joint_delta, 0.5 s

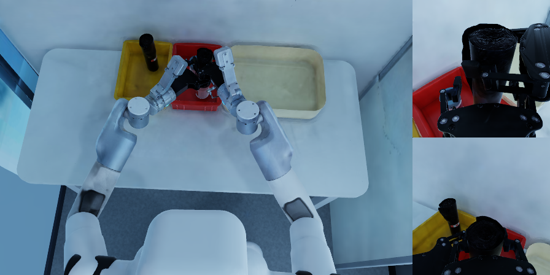R joints 38 7 -34 -89 29 36 -7, 627 40 245, 84 51 -21, 52 -86 0, 45. L joints -33 23 28 -88 -29 27 -17, 617 49 200, 75 -63 -21, -65 -76 0, 69. Camera 26 2 1163, 35 1 -94, 7 -100 1

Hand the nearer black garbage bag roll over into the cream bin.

R496546546502510494509455 L535545484427483603518501
